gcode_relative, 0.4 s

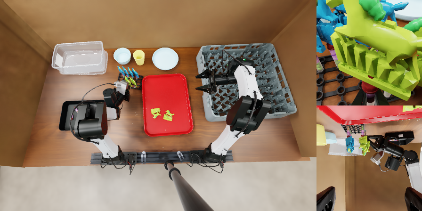R 375 -188 205, 8 89 -45, -99 12 5, 67. L 430 209 59, 85 -39 -36, -42 -91 0, 10. Camera 29 30 895, 31 -1 -95, -2 -100 0

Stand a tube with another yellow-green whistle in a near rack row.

T1 G91 G1 X0.0 Y0.0 Z0.0 A0.0 B0.0 C0.0 S68.0
T2 G91 G1 X9.1 Y1.1 Z-7.8 A0.0 B0.0 C0.0 S3.1
